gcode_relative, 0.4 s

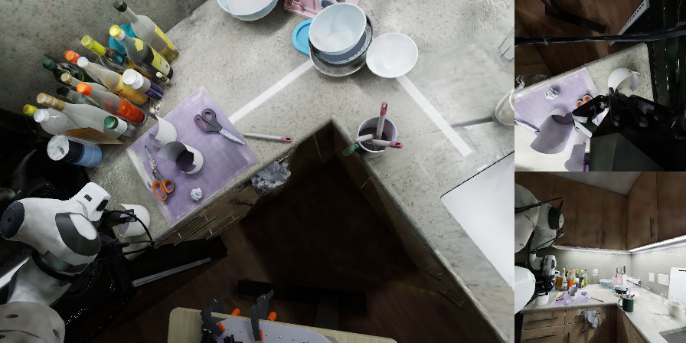R 422 387 87, 0 0 -100, -25 97 0, 4. Camera 450 -201 852, 14 26 -96, 3 -97 -26

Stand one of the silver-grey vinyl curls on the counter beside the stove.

G91 G1 X0.2 Y-0.1 Z0.4 A0.0 B0.0 C0.0 S0.2
